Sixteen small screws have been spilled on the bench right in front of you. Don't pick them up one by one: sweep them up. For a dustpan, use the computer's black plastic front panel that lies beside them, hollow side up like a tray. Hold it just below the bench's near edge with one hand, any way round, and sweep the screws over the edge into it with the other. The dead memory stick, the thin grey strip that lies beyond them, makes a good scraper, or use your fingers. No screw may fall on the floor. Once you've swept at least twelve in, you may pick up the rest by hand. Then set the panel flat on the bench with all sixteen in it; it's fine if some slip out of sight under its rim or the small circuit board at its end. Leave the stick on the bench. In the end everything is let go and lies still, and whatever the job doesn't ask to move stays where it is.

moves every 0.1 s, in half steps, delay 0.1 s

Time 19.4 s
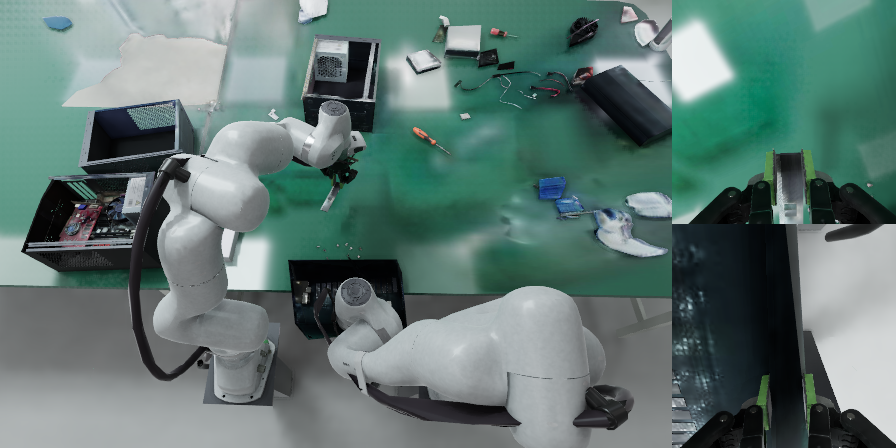C562 R506793312499600498504498400030e570643268 L499777433502600499590497457025e441652348

R489488429508506497490 L530530492504532504490
R489488425508506499490 L534532492506536504490
R490490414508506499490 L541536485506542504490
R494490410508504499490 L549540481506548504490
R498494414508504499490e573542427 L552542476504552504490
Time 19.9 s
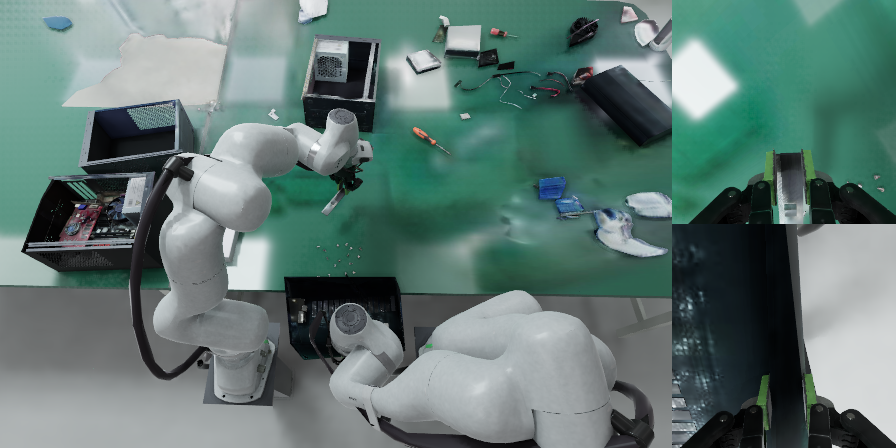C562 R503793298499600498503498400030e576646260 L504780429502600499579497439025e442653349

R500496418506504500490e571544429 L554542474504554504490
R502516444508504499490 L556542474504554502490
R504534466508504499490 L556542474504556502490
R503544488508506499490 L554544476504556502490
R498546502506506500490 L554544476506556502490
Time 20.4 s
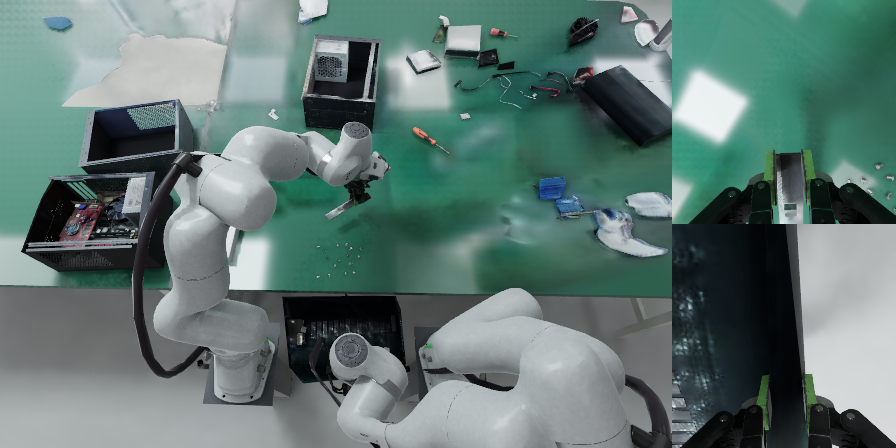C562 R504796284499600499504499400030e581650254 L513786422502600498555497416025e444655351

R494544504502506500490 L556544476506556502490
R492544503e452530467 L558544474504554502490
R492550499e451538457 L558544472504554500490
R492558499 L560542474504556500490
R492562505 L551542482504546500490
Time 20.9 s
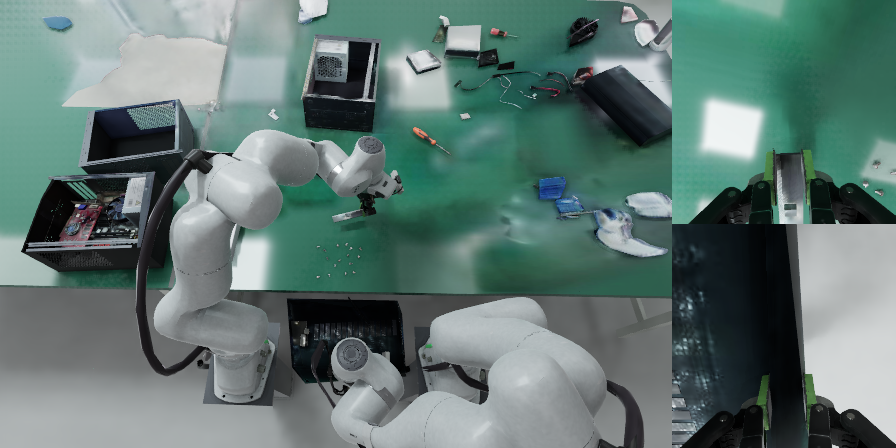C562 R504805284499600499501499400030e572653250 L522792414502600498523498403025e447658354

R493560509508500499490 L541542491504534500490
R491556513510500499490 L532538500504524500490
R493548511508500497490 L526532506504516500490
R493542509506498498490 L523524510504510500490
R494536506 L521516515506508502490
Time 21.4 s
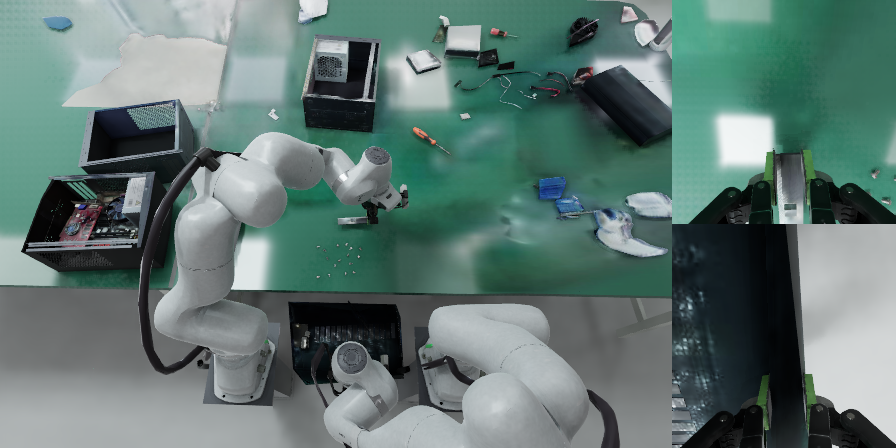C562 R504814284499600500501500400030e565660243 L526797410502600498505498400025e449661356

R494532504 L519512517506506502490
R496530504 L519510517506504502490
R496530502 L517512517
R498530502 L517512517
R498526502 L515512515
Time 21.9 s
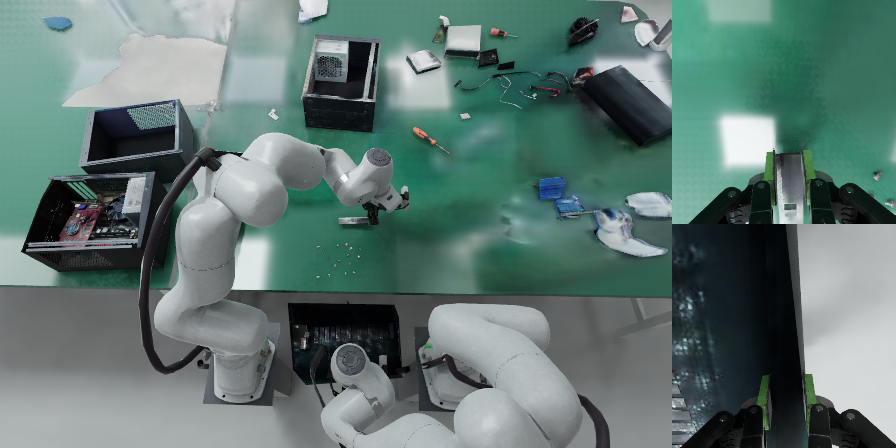C562 R503818284499600500501500400030e563665239 L527798410502600499502499400025e449661356

R498520502 L511510511
R498516502 L507508508
R498512502 L502504504
R498510502 L498498500
R498510500 L496496498
